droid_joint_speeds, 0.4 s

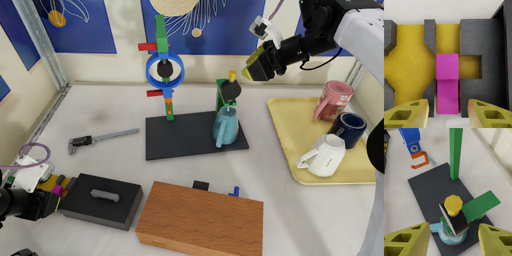R joints 8 115 119 -60 -47 -47, 459 -119 276, 27 77 -57, 94 -33 0, 41. L joints 38 60 24 -31 22 44, 202 385 37, 49 -8 -87, -18 -98 -1, 34. Camera -81 -9 606, 70 4 -71, 5 -100 -1

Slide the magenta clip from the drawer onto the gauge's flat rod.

[0.00, 0.00, -0.01, 0.00, 0.00, 0.00, 0.55, 0.00, 0.00, -0.01, 0.01, 0.00, 0.00, 0.65]
